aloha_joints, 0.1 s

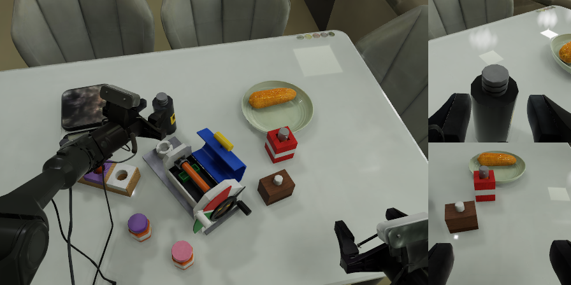R joints -2 24 -14 1 22 -3, 200 -286 181, 88 3 -47, 5 -100 4, 77. L joints -16 127 -88 62 -28 -53, 564 62 124, 73 -59 -35, -62 -78 3, 43. Camera 13 7 743, 57 -9 -82, -16 -99 0
[-0.277, 2.223, -1.531, 1.090, -0.481, -0.921, 0.44, -0.036, 0.423, -0.252, 0.024, 0.384, -0.050, 0.78]

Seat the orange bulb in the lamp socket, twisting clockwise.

[-0.273, 2.215, -1.527, 1.081, -0.490, -0.911, 0.45, -0.006, 0.784, -0.336, 0.073, 0.153, -0.015, 0.55]
